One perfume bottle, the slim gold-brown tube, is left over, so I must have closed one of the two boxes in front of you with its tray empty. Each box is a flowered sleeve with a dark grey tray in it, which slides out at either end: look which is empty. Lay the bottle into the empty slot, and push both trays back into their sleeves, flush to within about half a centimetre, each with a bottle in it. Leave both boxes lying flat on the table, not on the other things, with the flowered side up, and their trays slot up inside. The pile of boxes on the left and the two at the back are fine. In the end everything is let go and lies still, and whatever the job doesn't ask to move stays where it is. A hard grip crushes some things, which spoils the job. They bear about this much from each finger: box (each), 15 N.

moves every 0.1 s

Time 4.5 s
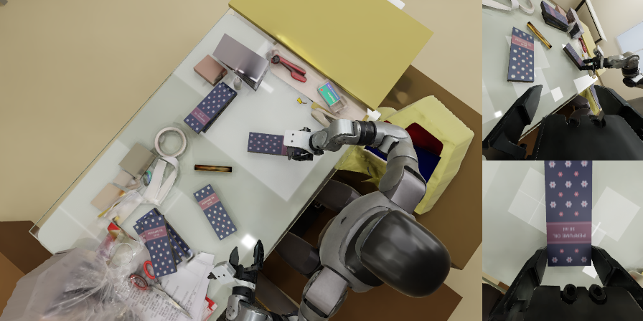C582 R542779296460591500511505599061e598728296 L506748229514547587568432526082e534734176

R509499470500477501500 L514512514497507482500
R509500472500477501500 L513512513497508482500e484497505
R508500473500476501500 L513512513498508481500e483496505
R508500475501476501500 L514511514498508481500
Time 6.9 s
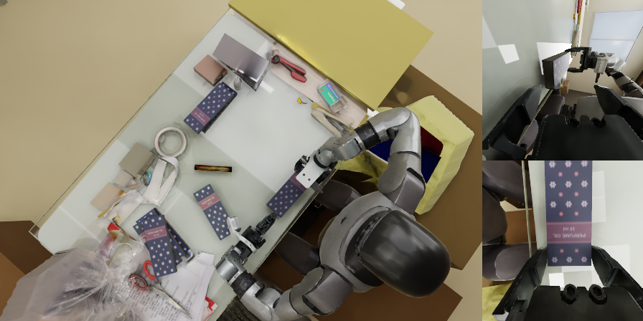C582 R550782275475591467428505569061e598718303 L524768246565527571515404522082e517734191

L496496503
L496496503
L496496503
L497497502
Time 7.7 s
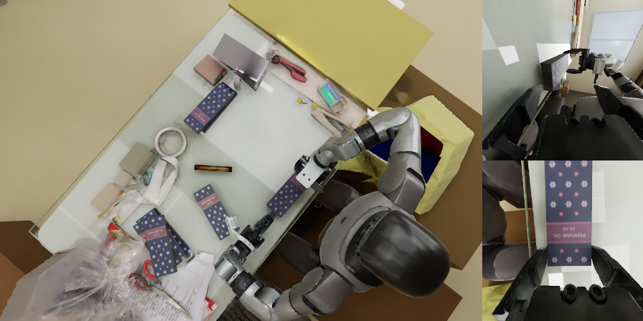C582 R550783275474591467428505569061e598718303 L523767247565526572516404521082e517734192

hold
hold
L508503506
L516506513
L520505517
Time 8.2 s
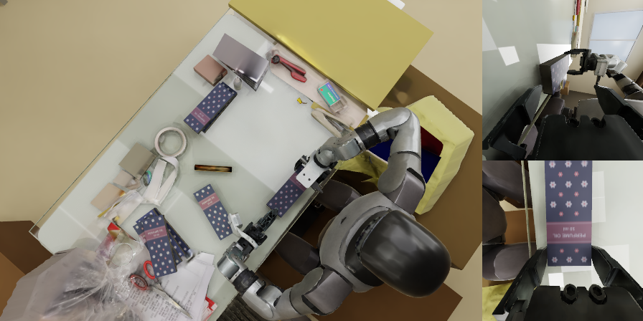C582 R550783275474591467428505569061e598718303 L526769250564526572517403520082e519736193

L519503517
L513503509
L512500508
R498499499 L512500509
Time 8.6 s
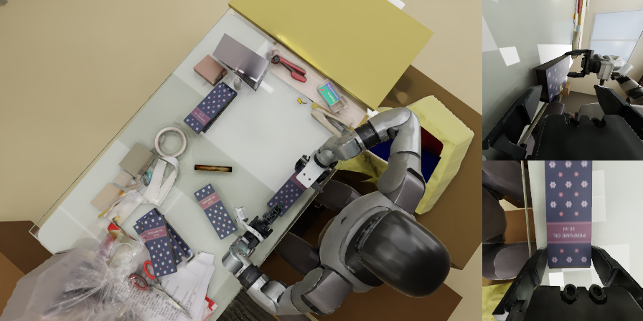C582 R550783275475591467428505569061e598717303 L529770254564527572517404521082e521739195

R498500499 L514499511e503503504
L510499507e499500501
L510498506
L510499507
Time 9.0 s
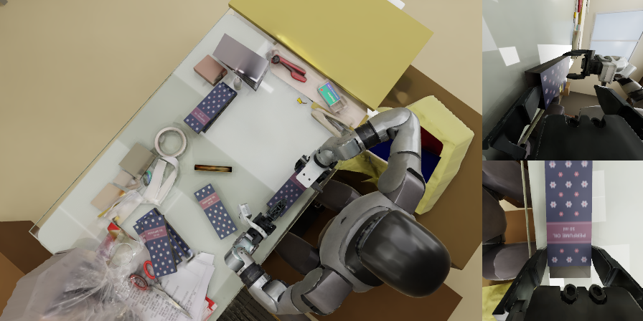C582 R550783275475591467428505569061e598718303 L532770256564528572517404522082e522739195

L509499507
L509498507
L509498506
L509498506
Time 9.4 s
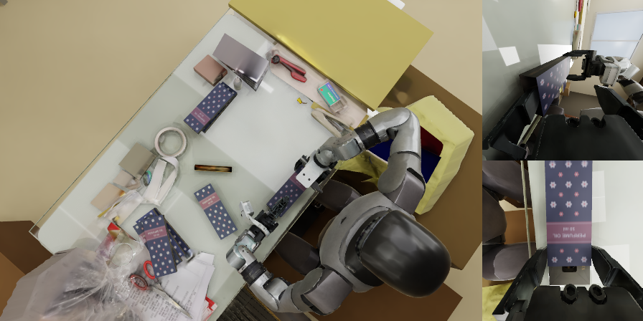C582 R550783275475591467428505569061e598718303 L533771258564528572517404522082e523740196

L508497506e499500501
L507498504e497498500
L507498503501502498500
L506498502501502498500
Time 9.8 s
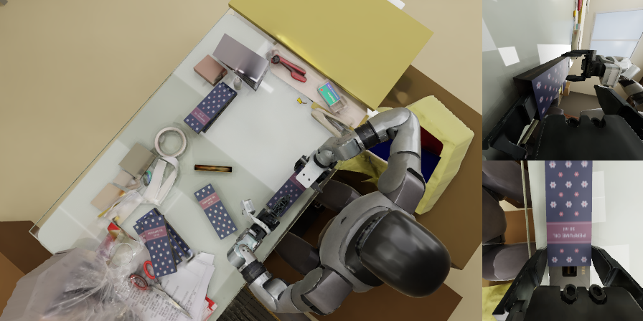C582 R550783275474591467428505569061e598718303 L534770259564528572517404522082e522740196

L505498501
L505498501
L504498501
L504498501
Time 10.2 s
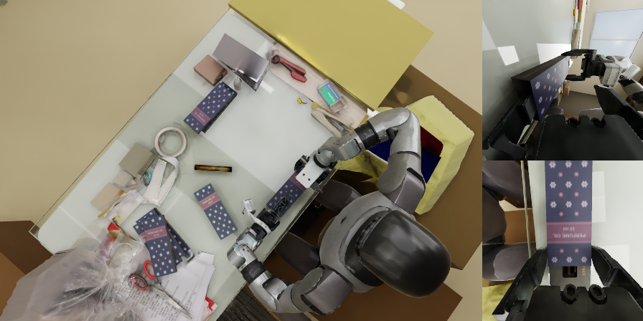C582 R550783275475591467428505569061e598718303 L534770259565527571517404522082e522739196

L503498501
L502499501
L502499501
hold
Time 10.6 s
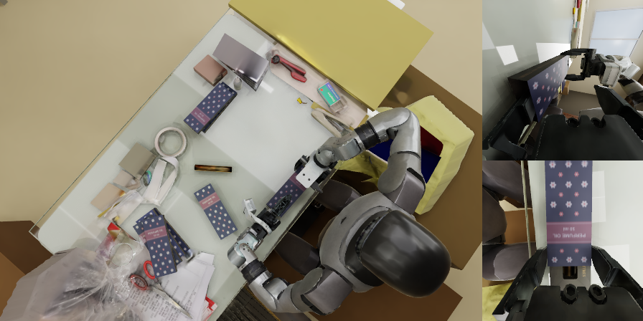C582 R550783275475591467428505569061e598718303 L535770259565527571516404521082e522739196

hold
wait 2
L489500489
L479499478
L472502471
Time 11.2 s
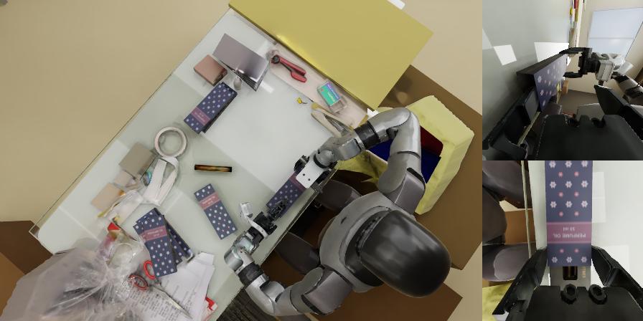C582 R550783275474591467428505569061e598718303 L531769255566525571515403519082e519737194

L476503475500503506500
L481503479502507511500
L487503486503510516500
L492503490503512519500
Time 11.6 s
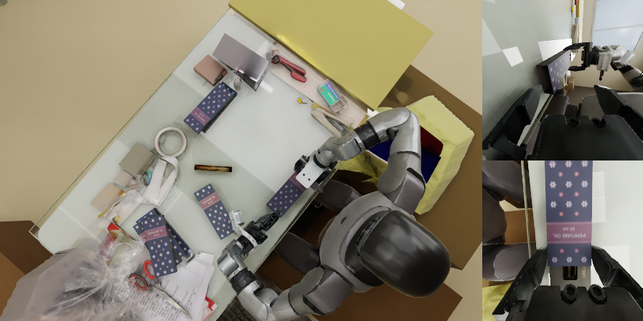C582 R550783275474591467428505569061e598718303 L526769249569530566528405514082e515732192

L494502494504512520500
L494502495505513521500
L494502496505513521500
L494502497504513521500
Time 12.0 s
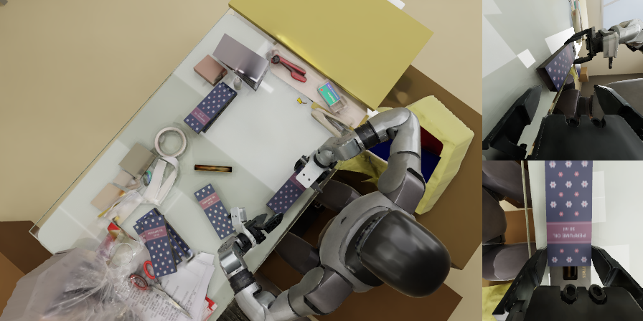C582 R550783275474591467428505569061e598718303 L526768248571541557549413502082e513730191

L494502497504512521500
L493503497504512521500
L493505498505512522500
L493505499505512522500
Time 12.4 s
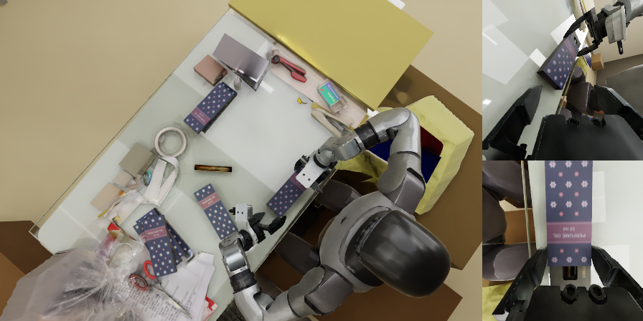C582 R550783275475591467428505569061e598718303 L526769247569553549566426488082e512728190

L493506500505512522500
L493506500505512522500
R500500500500500500514 L493507501505512522500
R500500500500500500511 L493507501505512522500
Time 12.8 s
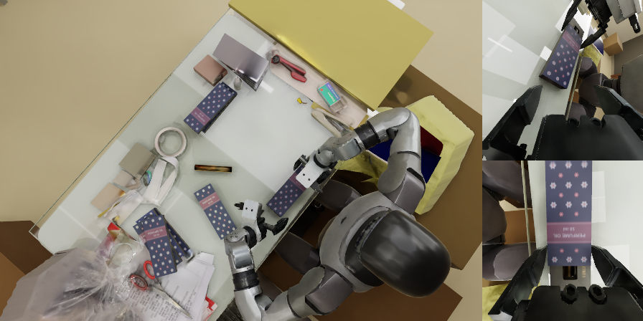C582 R550783275475591467428505569069e598718303 L526770247564564542577442472082e511726190

R500499500500500500506 L493508502505512522500
L494509502505512522500
R511500511 L494508503505511520500
R521500523501500499500 L494507503505509518500
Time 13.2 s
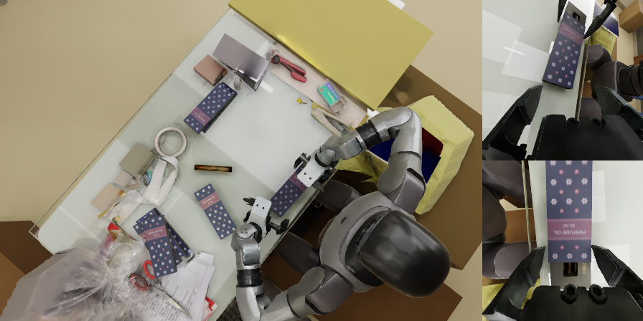C582 R552783277475591468428505569072e599716303 L527772248555574537581461457082e510726190

R528501530 L493506503504508517500
R516500519 L492505502503505513500
R516500519500499501495 L493506503503506515500
R519500522500500501495 L494508505504509518500
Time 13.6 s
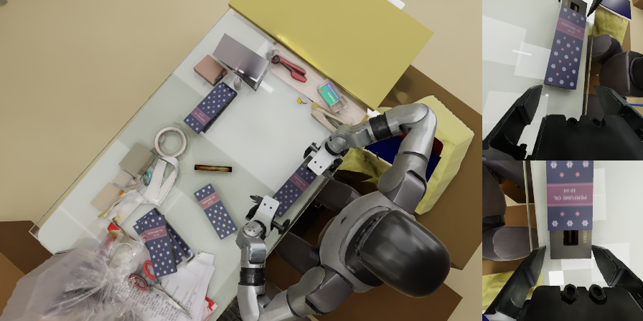C582 R560783285475591468428505569069e605710303 L528774249548580536582474448082e510726191

R518500521501500500494 L499511509506512521500
R509500511501500500494 L502513512506512521500e503510510
R503500504500499500494 L505517515505510519495
R504501503500500499494 L506519519504507517495
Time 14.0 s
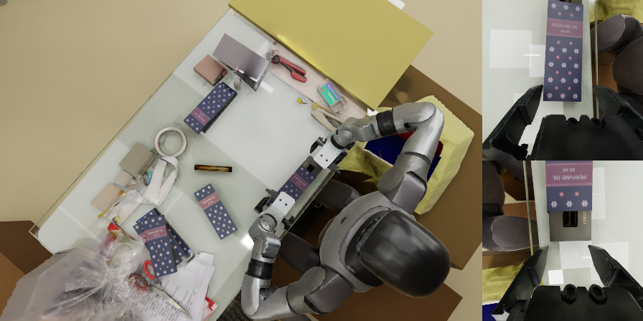C582 R562782289475591468428504569061e608707303 L532778253538586535576493435079e511729195

R503501502500500499494 L500514512502503512494
R503501502501501499494 L495508505501500507494
R503501502501501499494 L490504500500499505494
R503501502501501500494 L490502501501499504494
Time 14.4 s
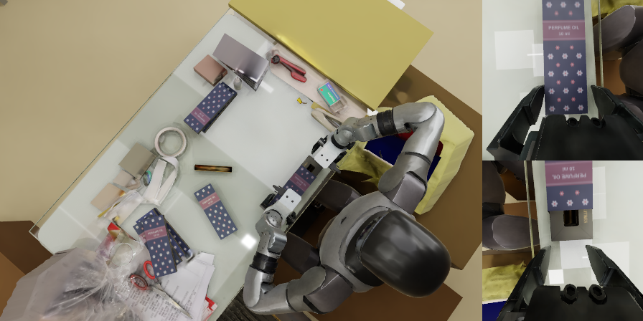C582 R563783289476592468428505569053e608707303 L534781255534588534574497433070e511732198

R502501502500500500494 L491502501501499504494
R501501501500500500494 L491501502501499504494
R500500501500500500494 L493501502501499503494
R500500500500500500494 L495500501500499501494
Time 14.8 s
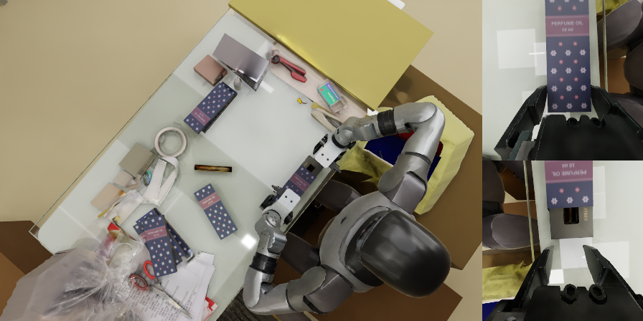C582 R563783289475592468428505569045e608707303 L532781255532588535575499433062e511731198

R500500500500500500494 L497500501500499501494
L498500500500499501494
L498500500500499501495
L499500500500500500495
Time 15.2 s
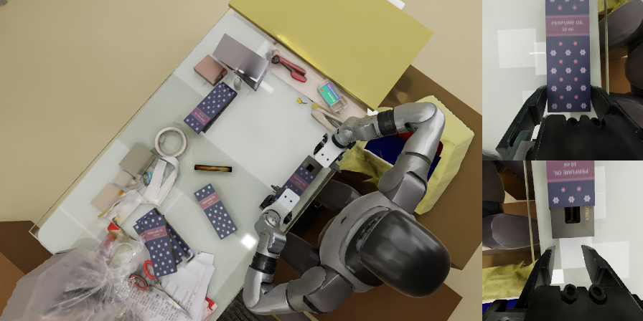C582 R563783289475592468428505569040e608707303 L532781255531588535575500434061e511731198

L499500500500500500507
hold
R493500492
R486500485
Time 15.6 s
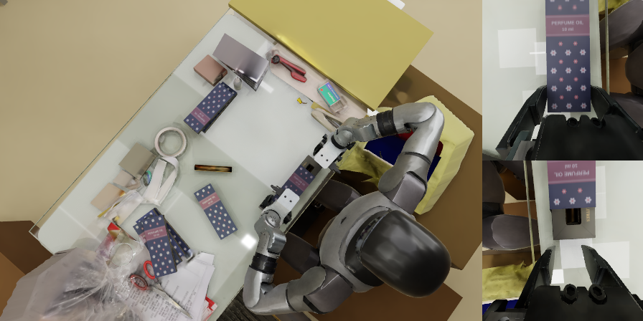C582 R562783288476592468428505569040e607708303 L531781255531588535575500434061e511731198

R488500487
R491500488
R490500487
R489499485
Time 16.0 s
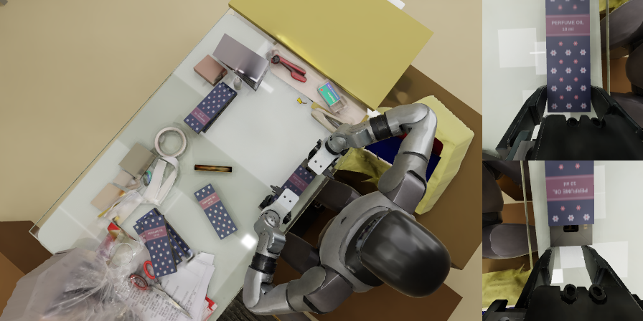C582 R558783284476592470428504569040e605711303 L531781255531589535575500434061e511731198

R491499487
R493499488
R494500490
R495499491
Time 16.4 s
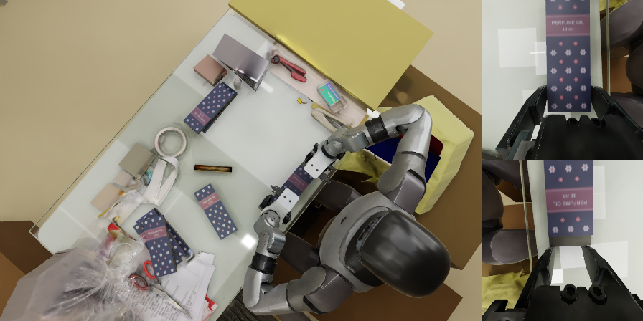C582 R556783282476592470428504569040e603713304 L531781255531589535575500434061e511731198

R496499492
R495499491
R495499490
R494499490
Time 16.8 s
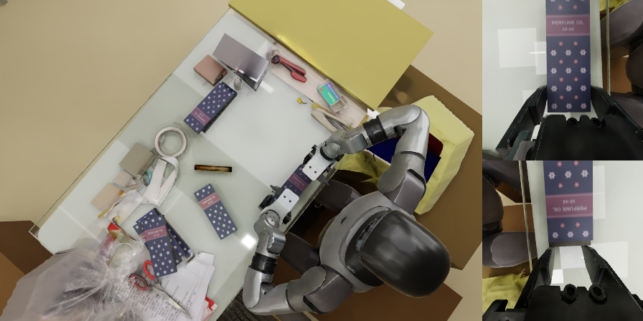C582 R555783281476592470428504569040e602714303 L531781255531589535575500434061e511731198

R496499492
R497499493
R499499495
R499499495
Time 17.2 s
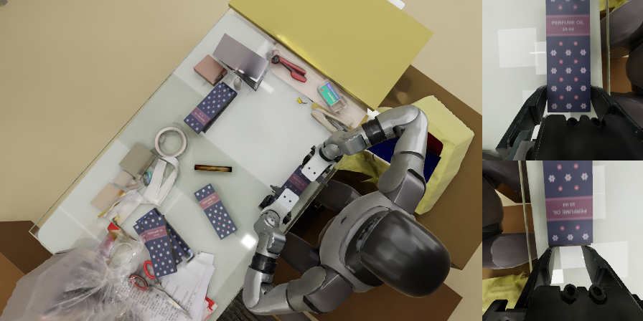C582 R554783280476592470428504569040e601714303 L531781255531589535575500434061e511731198

R498499495
R499499495
R499499496
R500499497
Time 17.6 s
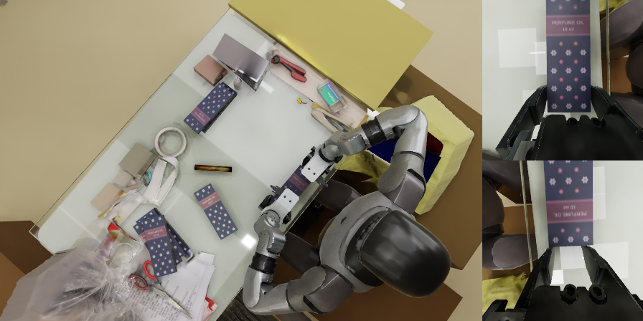C582 R554783280476592469428504569040e601714303 L531781255531589535575500434061e511731198

R500500498
hold
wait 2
R505494505
R510489511
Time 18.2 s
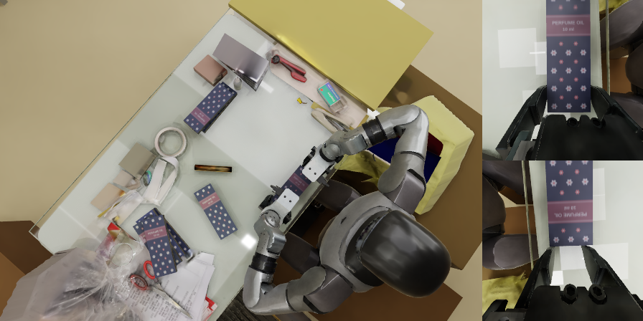C582 R555782280475591468427504569040e602713304 L531781255531588535575500434061e511731198

R512477514500500500511
R512469517502501499511
R508474511501501499506
R507473510501501500510 L499500500500500500518
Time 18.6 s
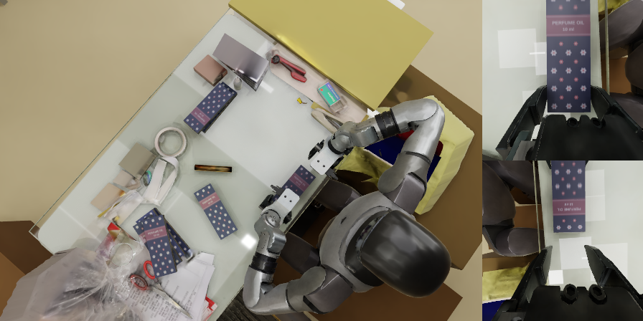C582 R558773283475591467427505568052e607703304 L531781256531588535575500434064e511731198

R508469512501501500509 L499500500500500500518
R507474512501501499506 L499500500500500500511
R504487507
R500497504
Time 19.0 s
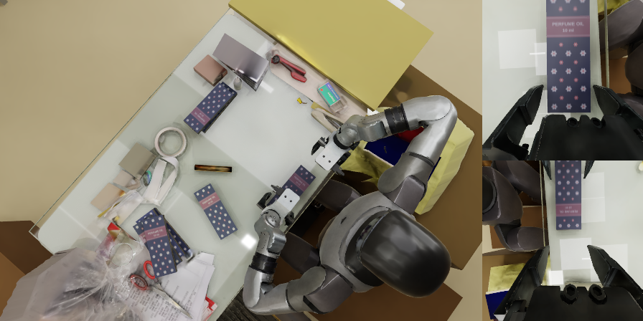C582 R560765285475591466427505568059e609696303 L531781256531588535575500434078e511731198

R502500507503502499500
R502501507503502499500
R502501508503502499500 L498485499500496501500
R503502508503502498500 L497470499500492501500
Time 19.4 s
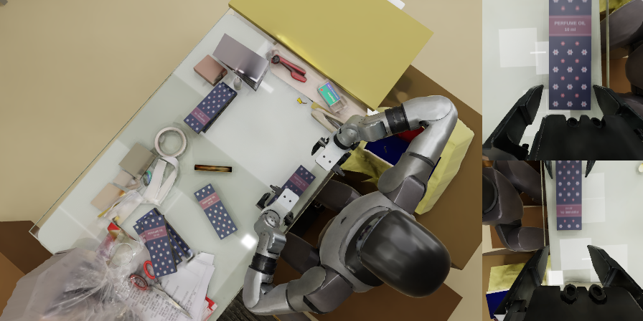C582 R560765285475591466427505568059e609696303 L531779255530589536577500436078e511731198

R502502507502502499500 L498463498500490500500
R502501505 L491472494499486499500
R501500503 L483483490499482499500
L478492487499479500500
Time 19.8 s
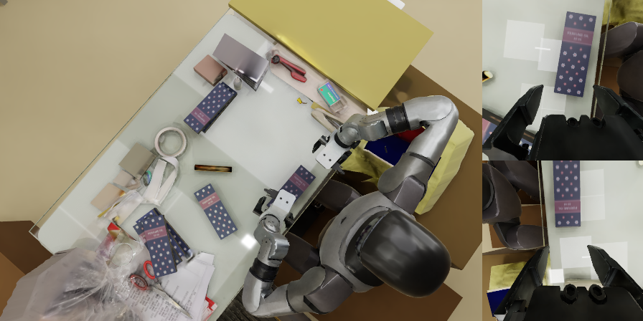C582 R561765286476592468428505569059e609696303 L527770253524589540587499450078e511731196

L475497486499478500500
L474499487499478501500
L473500487499478501500
L473500486500478501500
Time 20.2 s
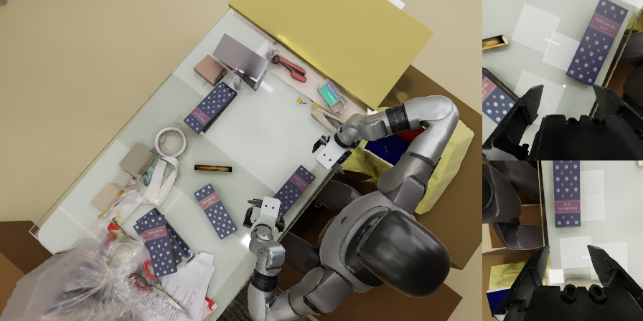C582 R561765286475591468428505569059e609696303 L518770248512590543597499475078e515732191

L474500486500478500500
L474500486500478500500
L474501486499478500500
L473502484498478500500
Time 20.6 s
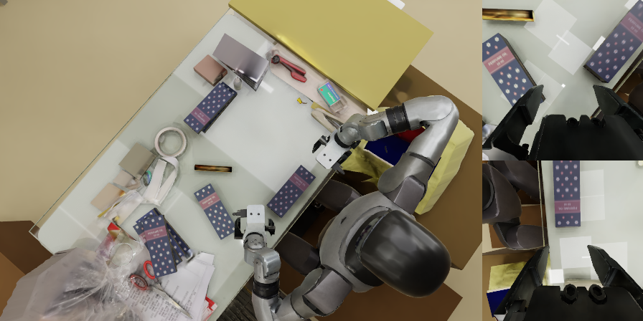C582 R561765286475591468428505569059e609696303 L509770244501590545600499500078e519734188

L473502484498478500500
L473503483498477500500
L473503482498477501500
L474503482498478501500
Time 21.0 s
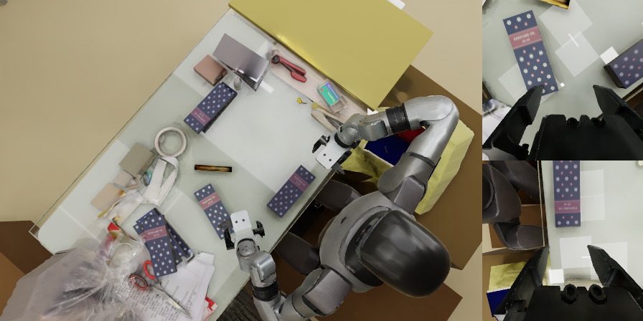C582 R561765286475591468428505569059e609696303 L501771239490590543597499526078e522736188

L477503484498481500500
L482503486498484500500
L492503491498490499500
L496503493498492498500e495494496
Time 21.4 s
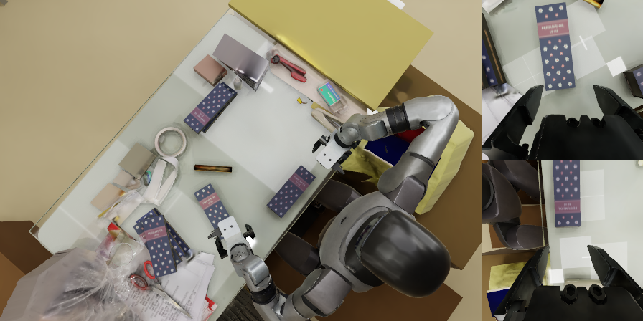C582 R561765286475591468428505569059e609696303 L494771235480590539591501542078e522736187

L496502494498493498500e494494496
L496501495499494498500
L497502496500495498500
L496502495499495499500
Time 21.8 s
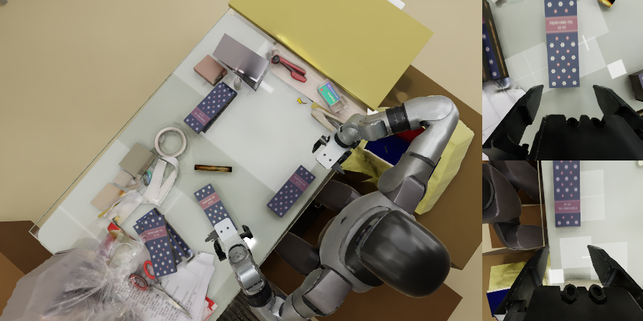C582 R561765286475591468428505569059e609696303 L492772234479590537588501548078e521735187

L496501495499495499500
L497501496499496499500
L496501496499496499500
L497501497
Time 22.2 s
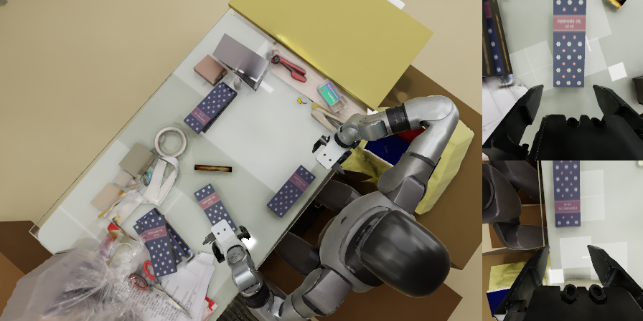C582 R561765286475591468428505569059e609696303 L491772233478591536585500553078e521735187

L499501498
hold
hold
hold
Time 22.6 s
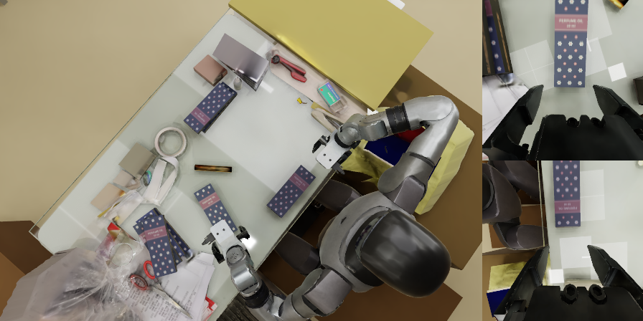C582 R561765286475591468428505569059e609696303 L490772232478591535585500553078e521735187

L499512505
L497525513
L495528514500501501495
L496525511500501501495
